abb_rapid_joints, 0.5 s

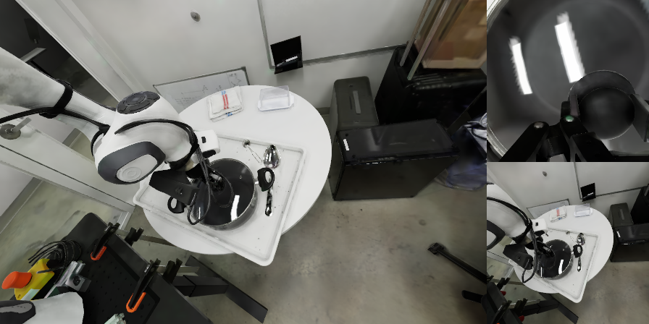R joints -10 30 -2 -138 14 170 -26, 463 -111 152, 0 0 -100, -3 100 0, 46. Camera 351 -440 640, 37 47 -81, 48 -84 -27
MoveAbsJ [-9.6,30.3,-1.6,-138.2,14.2,170.1,-25.9], vmax, fine, tool0;
g_MoveTo 45.9;

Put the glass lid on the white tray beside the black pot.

MoveAbsJ [-5.7,21.1,-5.6,-141.6,12.5,163.9,-23.9], vmax, fine, tool0;
g_MoveTo 5.5;
